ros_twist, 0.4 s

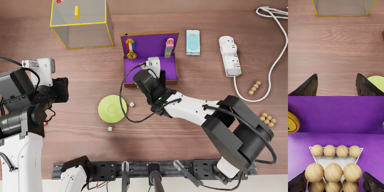R 393 6 82, 81 4 -59, 6 -100 0, 59. L 295 314 228, 70 2 -72, 3 -100 0, 43. Camera 63 33 785, 30 0 -95, -1 -100 -1

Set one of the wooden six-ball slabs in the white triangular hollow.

right_twist: {linear: {x: 0.001, y: 0.003, z: -0.027}, angular: {x: -0.02, y: 0.02, z: 0.03}}
right_gripper: {position: 0.048}
left_twist: {linear: {x: 0.000, y: 0.000, z: 0.000}, angular: {x: 0.00, y: 0.00, z: 0.00}}
left_gripper: {position: 0.044}
